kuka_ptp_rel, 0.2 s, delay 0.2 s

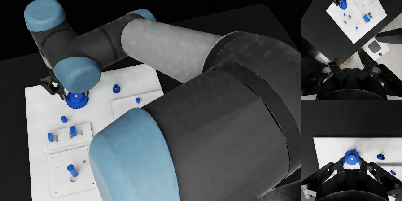R joints -164 -51 84 -124 -90 18, 633 68 43, 0 0 -100, -5 -100 0, 48. L joints -205 -117 116 -88 -89 18, 326 249 324, 1 1 -100, -69 -73 -2, 85. Camera 149 6 757, 48 -16 -86, -30 -95 1

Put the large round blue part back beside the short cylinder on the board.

R: GRIP(47.6)
L: GRIP(85.0)
